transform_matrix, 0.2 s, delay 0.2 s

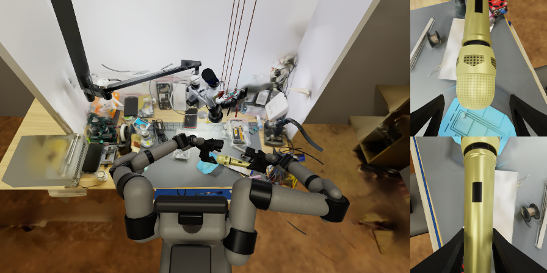R 364 -263 103, 14 56 -82, 97 -25 -1, 29. L 407 -100 103, -18 -68 -71, -97 25 0, 71. Camera -172 -24 1172, 55 -1 -84, 3 -100 3
right matrix: 0.206 0.969 0.136 0.364 0.792 -0.247 0.559 -0.263 0.575 -0.008 -0.818 0.103; gripper: 0.029
left matrix: -0.178 -0.968 -0.176 0.407 -0.684 0.251 -0.685 -0.100 0.707 -0.001 -0.707 0.103; gripper: 0.071

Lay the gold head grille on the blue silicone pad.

right gripper: 0.000
left matrix: -0.183 -0.965 -0.187 0.396 -0.677 0.262 -0.688 -0.146 0.713 0.001 -0.701 0.088; gripper: 0.072
